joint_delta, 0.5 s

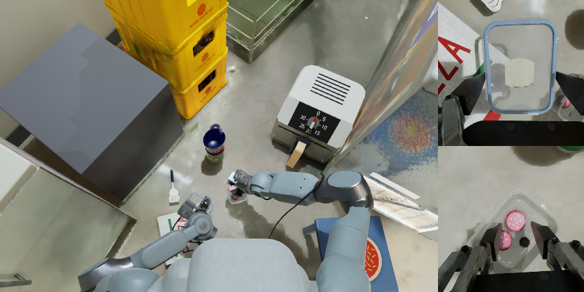R joints -3 66 -90 73 73 -21 4, 425 -21 45, 18 33 -93, 88 -48 0, 43. L joints 60 -57 27 -103 -98 -28 -65, 319 135 90, 40 8 -91, 78 -56 29, 91. Camera 74 31 1449, 37 2 -93, 2 -100 -1

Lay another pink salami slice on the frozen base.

R479533494440491517479499 L500500500500500500500460
